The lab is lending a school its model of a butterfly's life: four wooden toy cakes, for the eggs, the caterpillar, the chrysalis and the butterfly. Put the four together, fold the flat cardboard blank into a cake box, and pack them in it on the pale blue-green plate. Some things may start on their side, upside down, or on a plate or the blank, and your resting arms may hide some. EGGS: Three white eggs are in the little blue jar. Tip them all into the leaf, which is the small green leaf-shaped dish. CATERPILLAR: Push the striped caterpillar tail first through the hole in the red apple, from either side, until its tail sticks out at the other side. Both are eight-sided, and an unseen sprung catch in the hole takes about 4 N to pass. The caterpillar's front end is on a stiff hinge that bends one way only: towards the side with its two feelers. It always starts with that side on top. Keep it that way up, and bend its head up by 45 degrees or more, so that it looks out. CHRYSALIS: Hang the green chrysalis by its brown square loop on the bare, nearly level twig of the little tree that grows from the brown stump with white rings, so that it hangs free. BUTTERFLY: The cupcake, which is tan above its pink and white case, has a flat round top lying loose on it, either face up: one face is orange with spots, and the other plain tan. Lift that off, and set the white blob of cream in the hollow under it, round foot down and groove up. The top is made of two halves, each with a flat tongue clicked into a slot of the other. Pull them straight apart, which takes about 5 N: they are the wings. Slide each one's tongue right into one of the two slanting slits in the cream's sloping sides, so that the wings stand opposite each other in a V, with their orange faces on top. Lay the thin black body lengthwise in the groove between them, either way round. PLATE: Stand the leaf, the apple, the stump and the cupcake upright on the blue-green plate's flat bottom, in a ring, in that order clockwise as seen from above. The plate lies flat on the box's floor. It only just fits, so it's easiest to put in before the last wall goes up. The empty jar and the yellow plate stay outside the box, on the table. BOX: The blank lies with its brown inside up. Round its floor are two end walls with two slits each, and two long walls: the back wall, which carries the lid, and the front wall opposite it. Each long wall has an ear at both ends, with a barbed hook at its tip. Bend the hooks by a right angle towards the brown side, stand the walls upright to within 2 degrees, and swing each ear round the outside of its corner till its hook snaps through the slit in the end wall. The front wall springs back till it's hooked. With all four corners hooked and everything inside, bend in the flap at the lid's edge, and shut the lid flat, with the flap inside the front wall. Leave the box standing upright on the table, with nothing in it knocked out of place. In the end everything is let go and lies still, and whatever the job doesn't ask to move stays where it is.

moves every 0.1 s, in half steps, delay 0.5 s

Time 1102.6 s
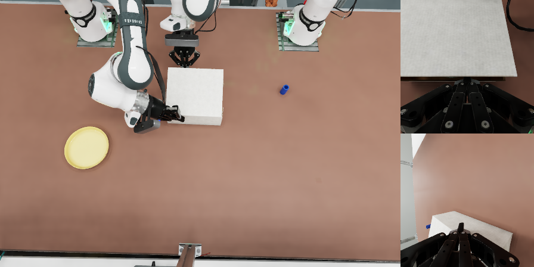C571 R481710340571571497429571503001e428599442 L482708392498585447400501505001e575581452

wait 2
R496492491 L499502510
R494486480 L499502517
R467476478 L501500528
R440470484 L501496535
R445476492 L501496528
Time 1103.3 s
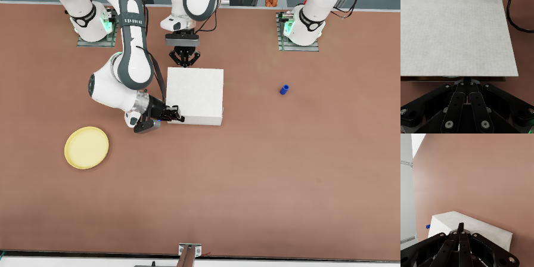C571 R481710340571571497429571503001e428599442 L483707392498585447400501505001e576581452

R434472504 L505486530
R427468516 L508476531
R439470523 L507478526
R433462533503496493500 L511460521
